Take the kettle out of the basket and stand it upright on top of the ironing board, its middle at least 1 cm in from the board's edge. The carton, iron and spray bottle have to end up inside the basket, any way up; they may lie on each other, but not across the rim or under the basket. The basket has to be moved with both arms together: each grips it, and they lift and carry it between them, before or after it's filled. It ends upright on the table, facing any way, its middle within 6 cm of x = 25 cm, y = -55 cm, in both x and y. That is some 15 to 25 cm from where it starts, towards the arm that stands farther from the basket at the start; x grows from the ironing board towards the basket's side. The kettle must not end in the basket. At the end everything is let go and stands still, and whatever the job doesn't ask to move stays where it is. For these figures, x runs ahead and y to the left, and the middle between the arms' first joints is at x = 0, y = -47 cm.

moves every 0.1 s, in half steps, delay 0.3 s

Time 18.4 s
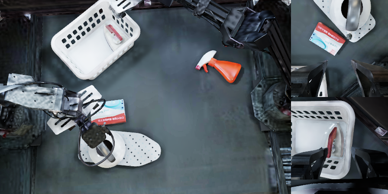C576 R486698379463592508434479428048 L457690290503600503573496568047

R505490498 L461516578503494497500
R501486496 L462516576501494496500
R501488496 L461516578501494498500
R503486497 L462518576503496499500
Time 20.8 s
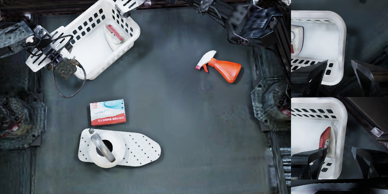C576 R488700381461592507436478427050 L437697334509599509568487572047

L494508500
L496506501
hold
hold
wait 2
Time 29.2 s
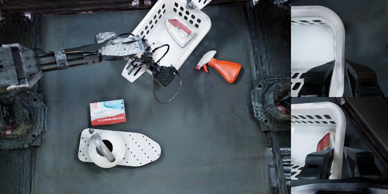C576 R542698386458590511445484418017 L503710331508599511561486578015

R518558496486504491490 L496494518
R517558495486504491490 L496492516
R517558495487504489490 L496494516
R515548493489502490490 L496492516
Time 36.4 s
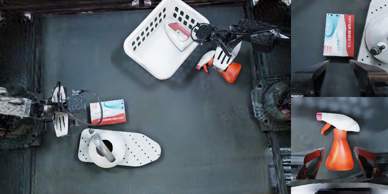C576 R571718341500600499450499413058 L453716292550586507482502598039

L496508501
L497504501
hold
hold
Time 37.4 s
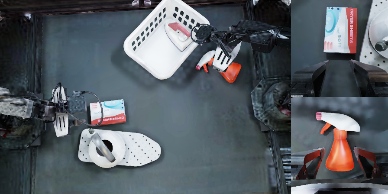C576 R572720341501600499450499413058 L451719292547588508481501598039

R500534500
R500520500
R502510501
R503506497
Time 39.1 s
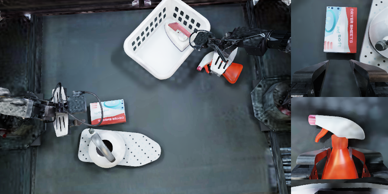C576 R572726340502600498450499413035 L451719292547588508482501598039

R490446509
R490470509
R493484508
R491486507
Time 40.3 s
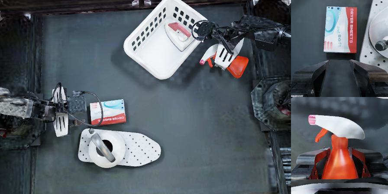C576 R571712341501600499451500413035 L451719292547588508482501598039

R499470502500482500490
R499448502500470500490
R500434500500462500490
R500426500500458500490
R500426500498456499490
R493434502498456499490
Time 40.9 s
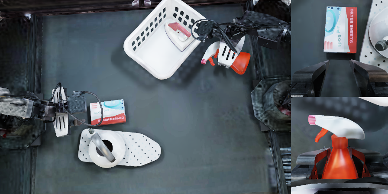C576 R571704341501600499466500406035 L451719292547588508482501598039

R486442503500456500490
R471456504500456500490
R459468507498454499490
R442488507498454499490
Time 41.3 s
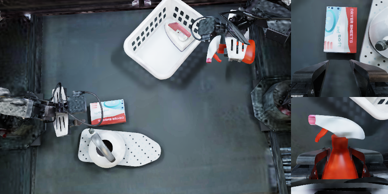C576 R569692342502600500493500400035 L451719292547588508482501598039

R431500509498454499490
R424508509498454499490
R420512509498454499490
R420512509498454499490
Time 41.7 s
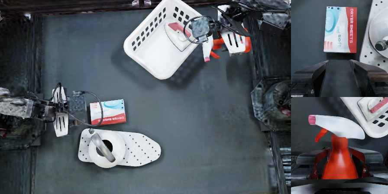C576 R562687344501600500517500401035 L451719292547588508482501598039

R420512509498452499490
R420512509498454499490
R421512508499454497490
R421510508498454499490
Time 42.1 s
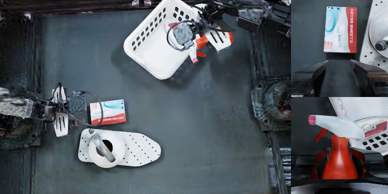C576 R546689346501600501547500412035 L451719292547588508482501598039

R421510506498452499490
R423510508498454499490
R423508508498454499490
R425512507498454499490
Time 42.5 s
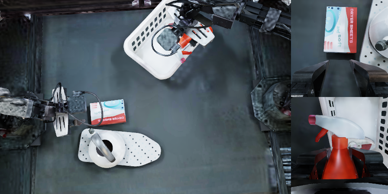C576 R534690348502600501568500427035 L451719292547588508482501598039

R430516507498454499490
R439524504500460500490
R451532499500466500490
R465552496498480499490
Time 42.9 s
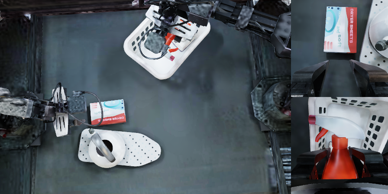C576 R518693351502600501588499452035 L451719292547588508482501598039

R475568497498490499490
R486578497
R496580492
R502560490
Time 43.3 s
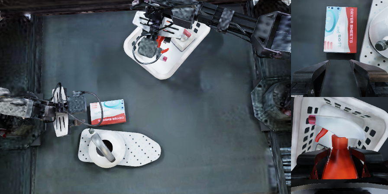C576 R512699351502600501593499463035 L451719292547588508482501598039

R504550489
R504546489
R505548487
R507542488
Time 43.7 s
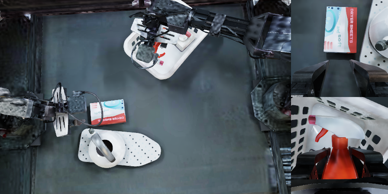C576 R510711352501600502593499464035 L451719292547588508482501598039

R505528487
R506524489
R506524489
R506524489
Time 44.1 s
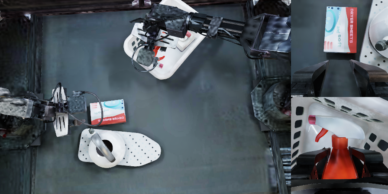C576 R510717352501600502593499464035 L451719292547588508482501598039

R506522489
R505522487
R505522487
R505518487
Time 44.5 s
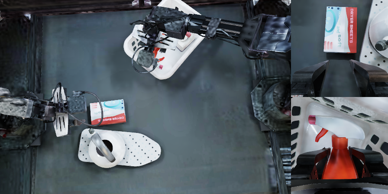C576 R510720352501600502593500464035 L451719292547588508482501598039

R507514488
R506508489
R507508488
R507506488
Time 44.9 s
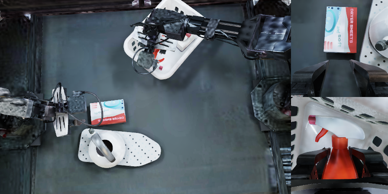C576 R510722352501600502593500464035 L451719292547588508482501598039

R506508489
R505506491
R502502494
R499500496
hold
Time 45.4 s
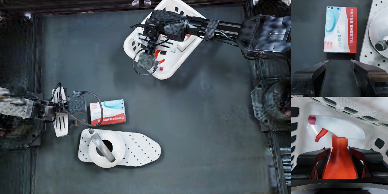C576 R511723351502600501594498465035 L451719292547588508482501598039

hold
hold
hold
R501500503500502500518
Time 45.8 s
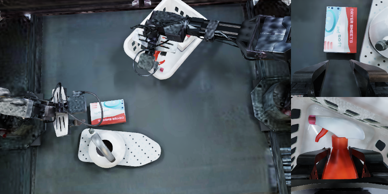C576 R511723350502600501594498465035 L451719292547588508482501598039

R500500500500500500518
R501500503500502500516
hold
hold
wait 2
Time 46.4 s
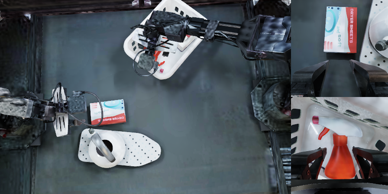C576 R511723350502600501594498465052 L451719292547588508482501598039

R500474500
R502450501
R497406501
R492368504502500505500
R488350493504500508500
R485350484504500508500
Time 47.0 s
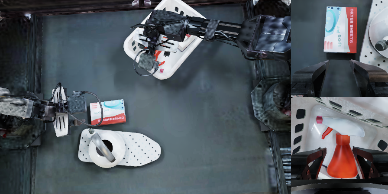C576 R512720350505600500594495465052 L451719292547588508482501598039

R477382464502514511500
R473414450500526517500
R467448437497532520500
R463466431496534522500
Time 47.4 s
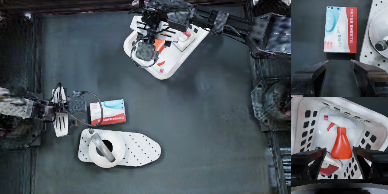C576 R510697348503600500592497462052 L451719292547588508482501598039

R464490428495534519495
R467504426496532518495
R467514426496528518495
R468520429494526517500
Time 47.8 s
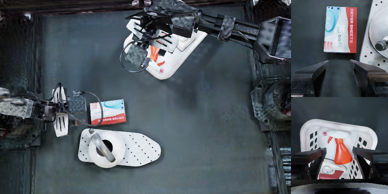C576 R505692337493600498582505442051 L451719292547588508482501598039

R470520436494526517500
R474520444494526517500
R475524446491532518500
R473524446488536521500
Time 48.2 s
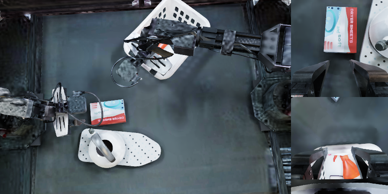C576 R500698325484599497570509429047 L451719292547588508482501598039

R473530446486536521494
R472532443486536521494
R470534440486536521494
R474534444487532519500
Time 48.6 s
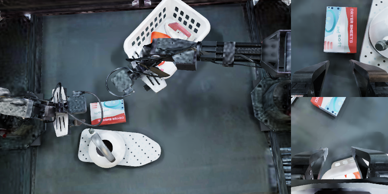C576 R497705316475597495551509415044 L451719292547588508482501598039

R480522461490520516500
R484522469491516512500
R484522475490518509500
R484524473491516507500
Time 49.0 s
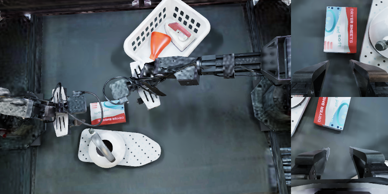C576 R493711307464593493533506406039 L451719292547588508482501598039

R488524474494512506500
R490520480496508505500
R493516485496506505500
R491514488497508503500
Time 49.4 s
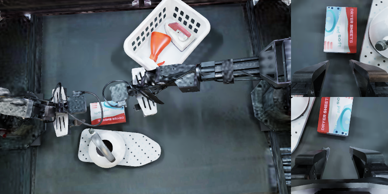C576 R491714304459591493524503403039 L451719292547588508482501598039

R492516487497506503500
R493514485497506503500
R494514487497506503500
R496512488497504503500
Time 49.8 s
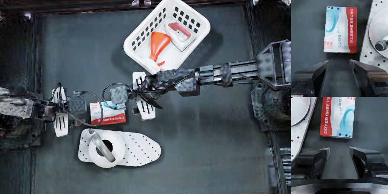C576 R490717301457590492520501402039 L451719292547588508482501598039

R496508494
R496504494
R498502495
R499504497
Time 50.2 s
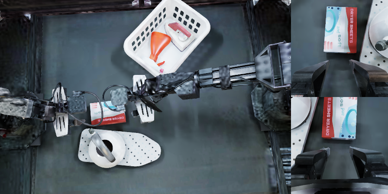C576 R490718300455589492517499401039 L451719292547588508482501598039

R499504497
R497502497
R497502497
hold
hold
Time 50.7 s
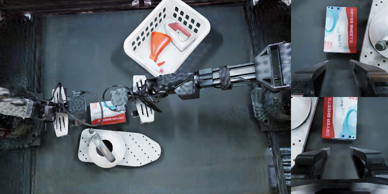C576 R490719300455589492517499401039 L451719292547588508482501598039

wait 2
R498514499 L501516498
R500530500 L501530498
R500542500 L498544499
R504546501 L496548501
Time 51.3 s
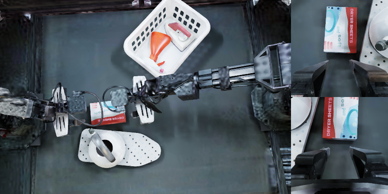C576 R489719299455589492517499401039 L452719292547588508482501598039

R502536501 L494540500
R504526501 L494532500
R503514499 L494520500
R504508501 L494512500
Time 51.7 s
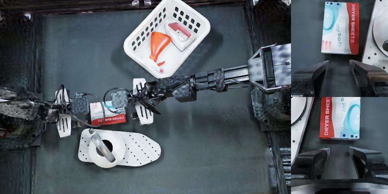C576 R489726299455589492516499401039 L452726292548587508481501598039

R504504501 L494508500
R504504501 L494508500
R494502500 L502508501
R485502499 L513504505
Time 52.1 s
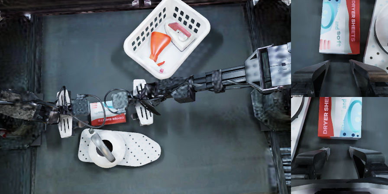C576 R489728299455589492516499401039 L452727292548587508482501598039

R474498495 L524500504
R468490495 L534496506
R468490495 L537494505
R466488494 L537492505
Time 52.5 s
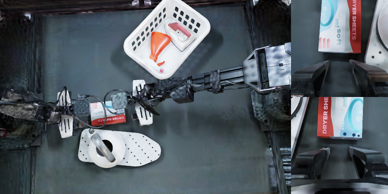C576 R488729299456589492517499401039 L453729292546588508482501598039

R475490497 L526492505
R480490497 L519492505
R482470498 L520468503
R482448498 L520446503
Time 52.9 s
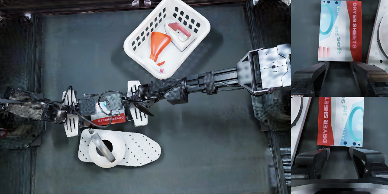C576 R485729299457590492517499401039 L456729292545589508482501598039

R482416498500500506500 L520416503498498493500
R482388496500500506500 L518398502498498493500
R480374497500502511500 L516398502498496493500
R482380498500502511500 L519404500498496493500
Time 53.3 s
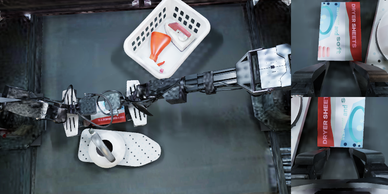C576 R485727299459591492517499401038 L456724293544589508483500599039

R482412496500500511500 L519434500498498493500
R481436495500500511500 L522458499499500491500
R481452495498500510500 L519474500499500491500
R482456496498500512500 L521476501499500491500
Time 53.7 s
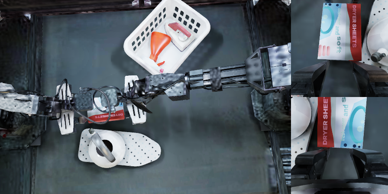C576 R485714299460591492516499401038 L456712293543590508482500598039

R482458496498500512500 L521476501501500492500
R482456498500500513500 L520476503501500492500
R482458496500500511500 L523476502502500490500
R482458498500500513500 L521476501501500492500
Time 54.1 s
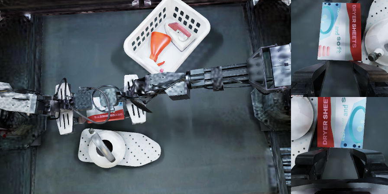C576 R485714299460591492516499401038 L456711293543590507482501598039

R482458498498500512500 L521476501501500492500
R482458496498500512500 L521476501499500491500
R482438496498500512500 L521456501499500491500
R482416496500500511500 L521434501500500489500
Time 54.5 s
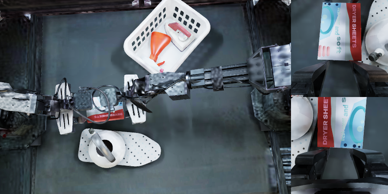C576 R485714299460591492516499401038 L456711293543590508482500598039

R486382503500500511500 L525402507500498489500
R492360505500500511500 L528380512501498492500
R502360524497498514500 L542380526499494491500
R511370540497496514500 L550390539499492491500
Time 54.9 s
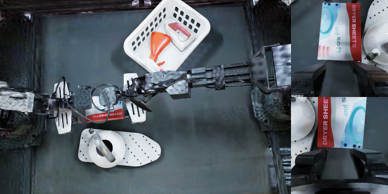C576 R485708299461592492517499402038 L456705293543590507482500598039

R520396556496490516500 L560412551499486491500
R524416564496488516500 L565432555500480494500
R513440541495492515500 L554452539501486492500
R519462537496492511500 L558460540502486490500
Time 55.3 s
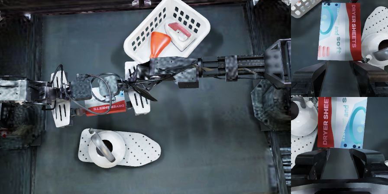C576 R489692305460591490522499402038 L460690298541591508479501598039

R529474544497490509500 L566462547500486489500
R520476533495494509500 L556464539502488490500
R523478536495492509500 L556466544502488490500
R530480541495488509500 L566468547501488492500
